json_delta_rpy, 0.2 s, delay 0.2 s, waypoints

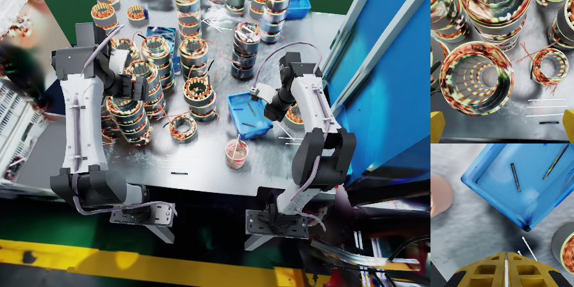R 331 -180 186, 16 16 -97, 89 -45 7, 0. L 278 273 318, 47 1 -88, 1 -100 -1, 94. Camera -177 -14 878, 48 2 -88, 8 -100 2

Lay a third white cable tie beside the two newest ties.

{"right": {"position": {"x": -16.1, "y": -51.4, "z": -50.0}, "rotation": {"roll": -5.1, "pitch": 5.7, "yaw": 15.1}}, "left": {"position": {"x": 0.0, "y": 0.0, "z": 0.2}}}
